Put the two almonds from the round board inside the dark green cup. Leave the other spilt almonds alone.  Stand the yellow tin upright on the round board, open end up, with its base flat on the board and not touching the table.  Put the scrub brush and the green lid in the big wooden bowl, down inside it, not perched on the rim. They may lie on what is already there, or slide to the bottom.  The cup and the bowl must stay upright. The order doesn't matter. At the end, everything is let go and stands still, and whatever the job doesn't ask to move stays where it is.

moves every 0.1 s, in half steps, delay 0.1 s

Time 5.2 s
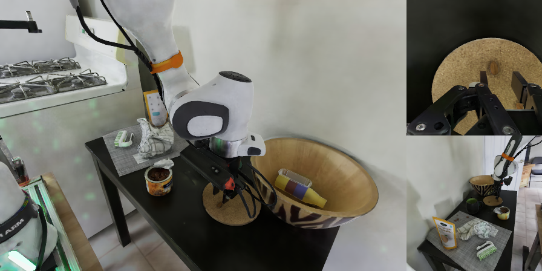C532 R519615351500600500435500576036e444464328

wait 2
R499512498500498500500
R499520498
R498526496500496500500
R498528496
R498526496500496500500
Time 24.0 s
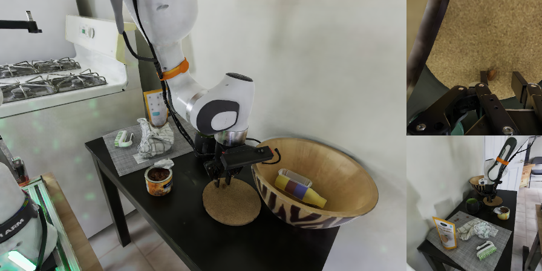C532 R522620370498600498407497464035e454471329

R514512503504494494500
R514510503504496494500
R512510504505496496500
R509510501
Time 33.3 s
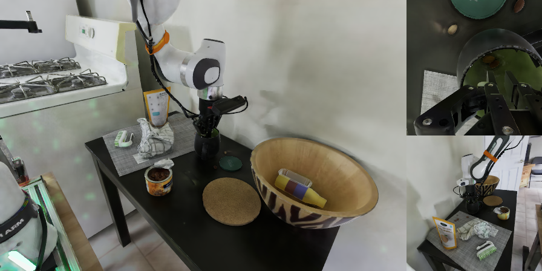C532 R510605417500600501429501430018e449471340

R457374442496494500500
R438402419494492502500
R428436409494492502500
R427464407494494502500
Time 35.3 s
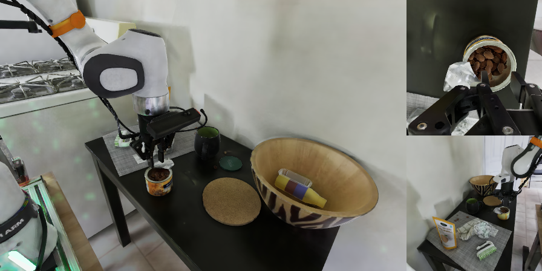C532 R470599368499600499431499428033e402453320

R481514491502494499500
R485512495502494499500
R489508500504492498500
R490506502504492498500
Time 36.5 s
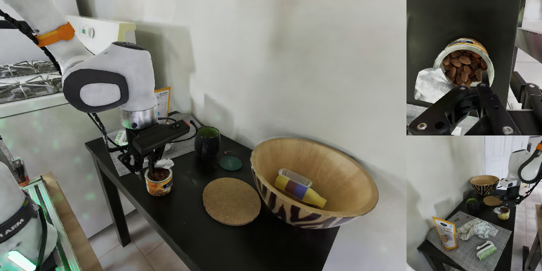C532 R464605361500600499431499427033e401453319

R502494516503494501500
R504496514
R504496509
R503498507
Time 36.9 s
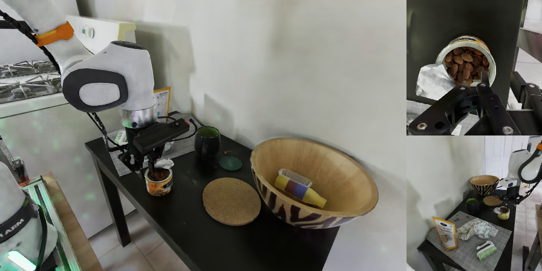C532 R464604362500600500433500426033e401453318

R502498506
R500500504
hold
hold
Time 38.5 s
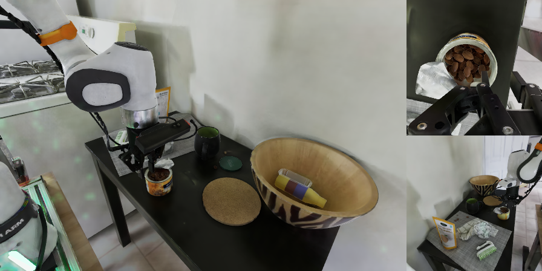C532 R464605363498600500433498425033e403453319

R505532502
R507530501502504495500
R509526501501504493500
R509526501500504494500
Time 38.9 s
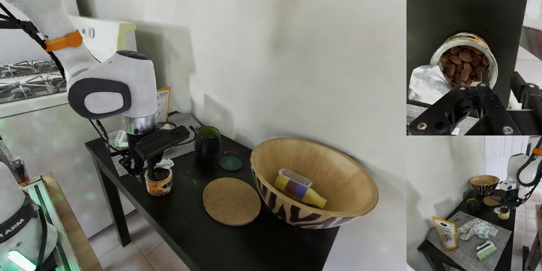C532 R463609363497600500433498426033e409453322

R507524501500504494500
R507516501500502494500
R508510503501502493500
R508506503501502493500
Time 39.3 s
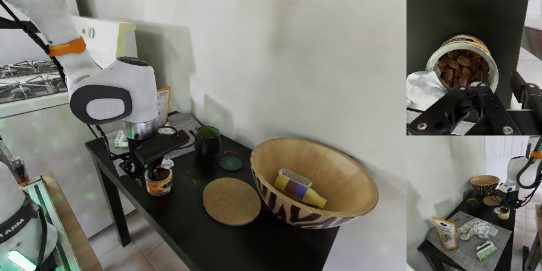C532 R463612363497600500432498427033e413453323

R508502503501502493500
R508502503501502493500
R508502503501502493500
R504502500
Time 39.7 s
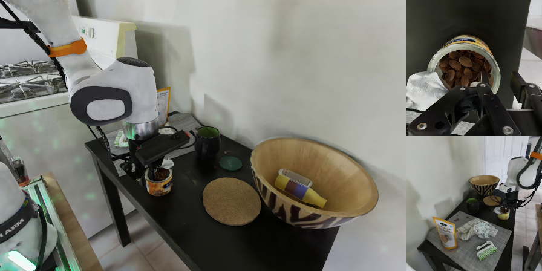C532 R463612363498600500432499427033e413454324

hold
R498502496
R498500496
hold
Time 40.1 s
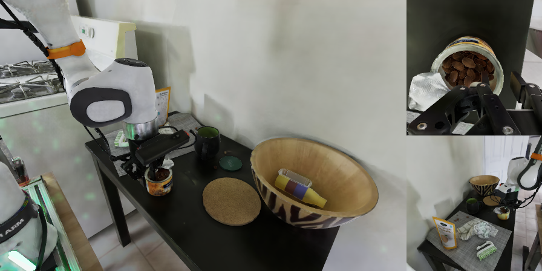C532 R464613364500600500431500427033e414454324

hold
hold
hold
R499498498500498500468
R501498497500498500468
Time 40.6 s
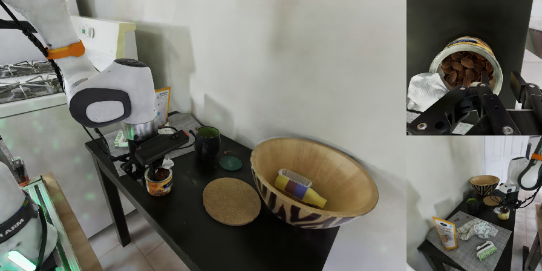C532 R464613363500600500431500427031e414454324

R502498499500498500471
R502498499500498500481
R502498499500498500490
R502498499500500500495
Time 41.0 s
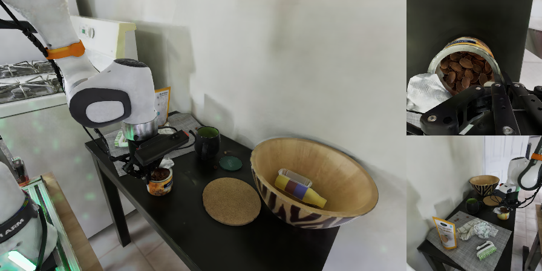C532 R464613363500600500431500427005e414454324

R502498499500500500495
R502498499500500500495
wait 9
R510480498
R523462499498504501495
R549456499498514501495
R574456500500520500495
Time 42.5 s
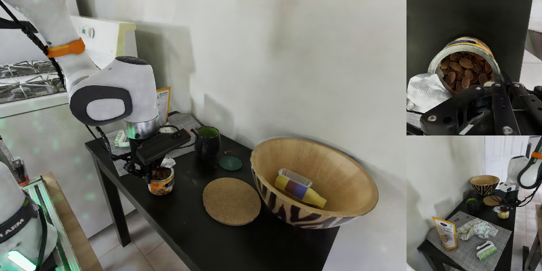C532 R466611363500600500431500428005e412453323

R582464499501524502495
R588478498499530503495
R591490501500532504495
R587498505500534504495
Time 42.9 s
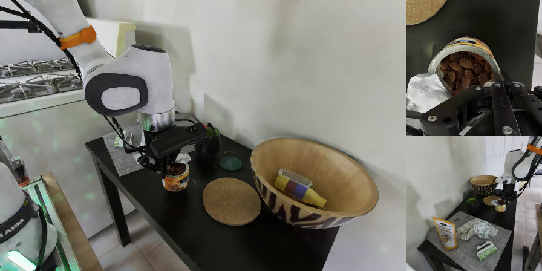C532 R478604361503600501424502435005e411453321

R589508506500534506495
R592514507499536507495
R590516508499534507495
R594520509499534507495
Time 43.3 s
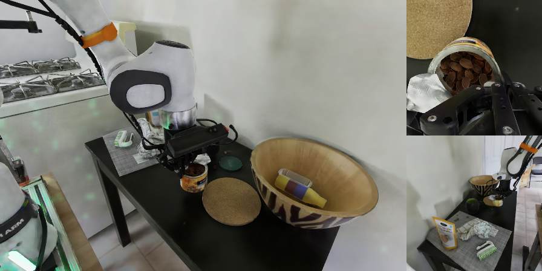C532 R492602360503600501415503447005e418454321

R592522507500534506495
R586522508500532506495
R565522510500526506495
R552530511500522506495
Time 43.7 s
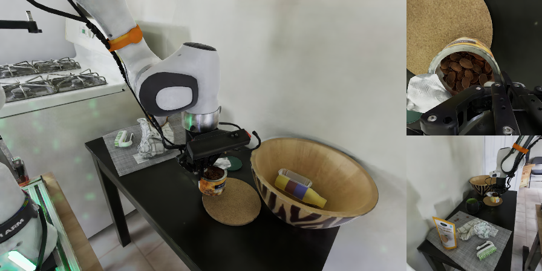C532 R505603358503600501408503460005e428456322

R542534513500518506495
R535536511498516505495
R531534511498514505495
R527532513500514504495
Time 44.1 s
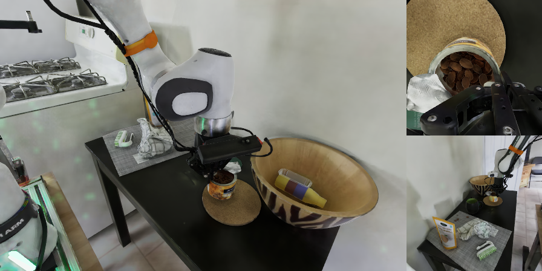C532 R511605358503600500406503467005e434458322

R523530514500512504495
R521528513500512504495
R521526513500512504495
R519526514499510503495
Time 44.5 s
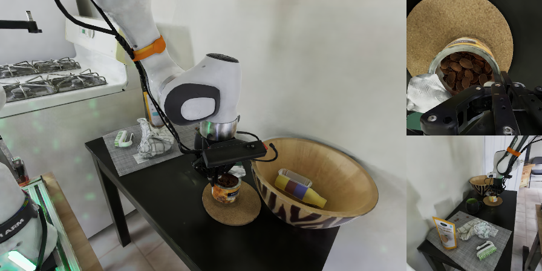C532 R514607357502600500404502471005e438460322

R516524513499508503495
R511520515499508503495
R506518515501506502495
R502516516501506502495
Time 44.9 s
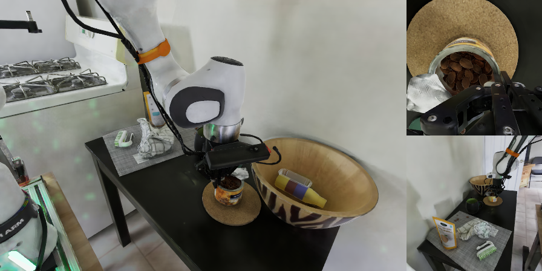C532 R516609357502600500404502473005e440461323

R502514516
R502514516
R502514516
R500510515
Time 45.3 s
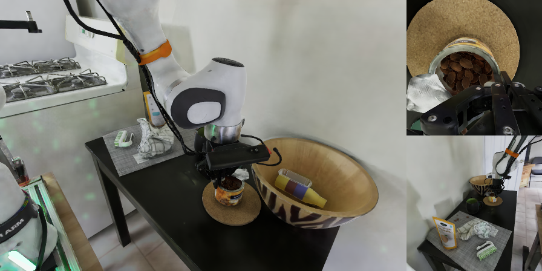C532 R516609357501600500403501474005e441461323

R500506511
R500502506
hold
hold
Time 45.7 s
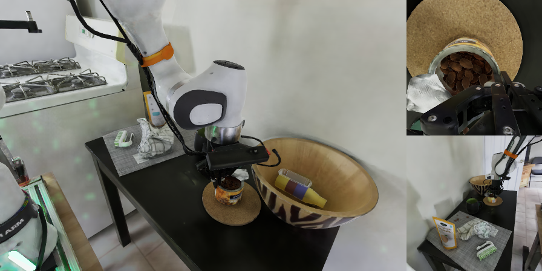C532 R516611359501600500403501475005e443462324

hold
hold
R497498499500500500525
R497498499500500500525
R497498499500500500524
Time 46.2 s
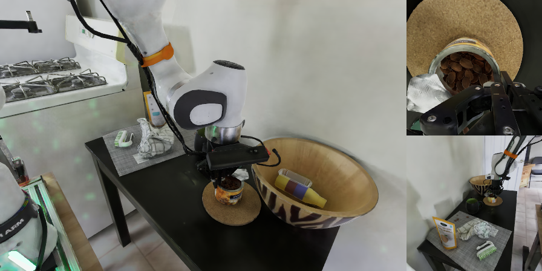C532 R516611359501600500403501475011e443462324

R499498498500500500514
R499498498500500500505
hold
hold
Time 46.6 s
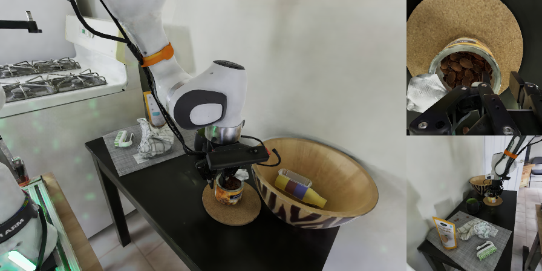C532 R517611359501600500403501475030e442462324

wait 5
R485458511
R471418523
R447412539499502503500
R427422548499506503500
R411442552499508503500
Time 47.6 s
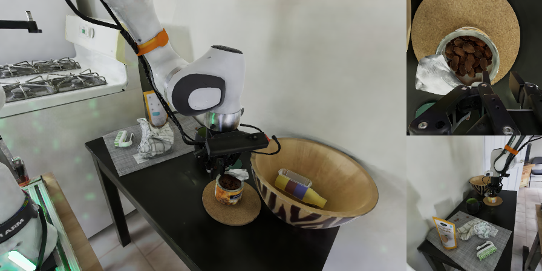C532 R515602363502600500403502475030e436459323

R423466538500506504500
R421482539500506504500
R422490541500508506500
R415494550500508506500
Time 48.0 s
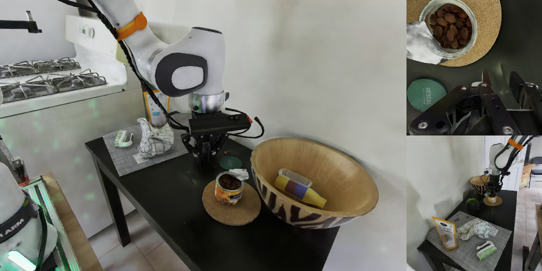C532 R505596371503600500403503476030e426456324

R428494541500506504500
R425494544502506504540
R423496545502508504540
R416498552502508504540
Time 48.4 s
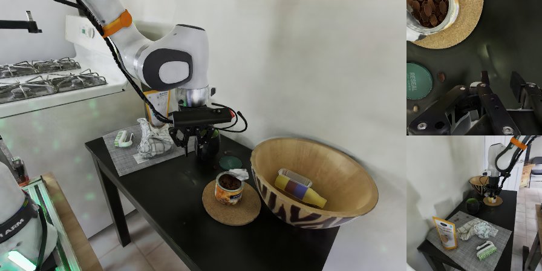C532 R496596378502600500402502478037e422455324

R431498542502508504540
R430502544502508504538
R430504546502508504529
R423506554501508502520
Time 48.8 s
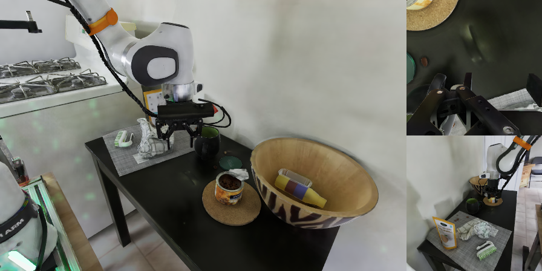C532 R486596385501600500402501480074e419455325

R434504545501506502511
R433506547503506501500
R434508549503508501500
R425510555503508501500
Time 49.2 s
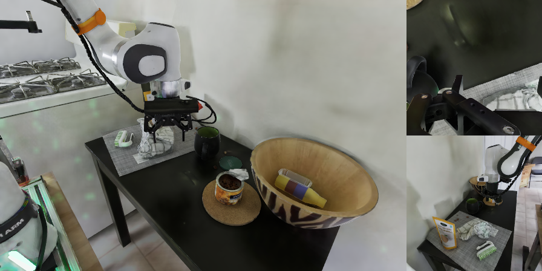C532 R476597393501600499402501482090e417454327

R439508547503506501500
R438512549503506501500
R437516552503506501500
R429520560503506501500
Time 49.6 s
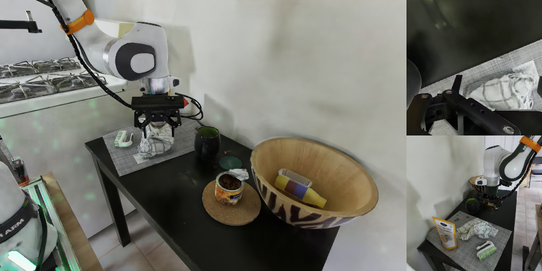C532 R467597400501600499401501485090e415455328

R441520550
R440522553503506501500
R439524558503506501500
R432526567501506502500
